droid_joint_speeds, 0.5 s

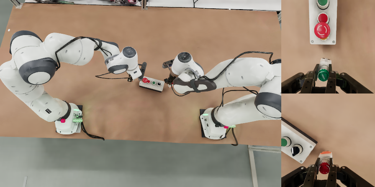R joints 26 -6 27 -157 9 150 23, 232 -215 100, -2 -1 -100, 40 -92 0, 27. L joints -38 16 -23 -132 12 145 33, 266 69 94, -1 0 -100, -98 21 1, 27. Camera -169 1 1180, 28 0 -96, 4 -100 1

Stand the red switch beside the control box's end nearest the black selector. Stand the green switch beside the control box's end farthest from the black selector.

[-0.02, 0.19, 0.04, -0.02, -0.16, 0.20, 0.17, 1.00, -0.04, 0.12, 0.04, 0.04, 0.06, 0.07, -0.04, 1.00]
